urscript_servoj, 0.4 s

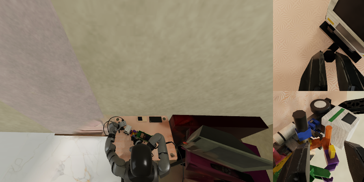R joints -90 -15 104 -38 27 87 -20, 245 62 105, 64 48 -60, 26 60 76, 39. L joints -53 43 -25 38 9 21 -71, 356 172 45, 19 -46 -87, -93 -37 -1, 13. Camera -55 50 1145, 64 0 -77, 2 -100 2
servoj([-1.5786, -0.2582, 1.8176, -0.6713, 0.4694, 1.5256, -0.3498]) # right
rq_move(129) # right
servoj([-0.9208, 0.7479, -0.4353, 0.6583, 0.1562, 0.3629, -1.2449]) # left
rq_move(214) # left

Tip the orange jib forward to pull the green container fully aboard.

servoj([-1.5770, -0.2600, 1.8087, -0.6864, 0.4590, 1.5233, -0.3573]) # right
rq_move(127) # right
rq_move(255) # left
